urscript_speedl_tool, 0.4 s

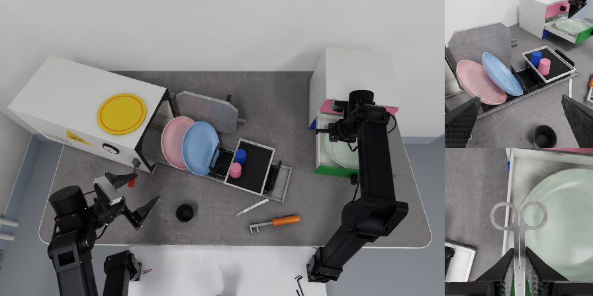R 373 797 411, 1 97 26, 100 0 -4, 11. L -209 689 205, 65 41 64, 70 0 -72, 85. Camera 982, 0 91 42, 100 0 0

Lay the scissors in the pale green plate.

speedl(in_tool([0.026, 0.113, 0.023, 0.02, 0.00, -0.04]), a=5) # right
rq_move(255) # right
speedl(in_tool([0.000, 0.000, 0.000, 0.00, 0.00, 0.00]), a=5) # left
rq_move(6) # left
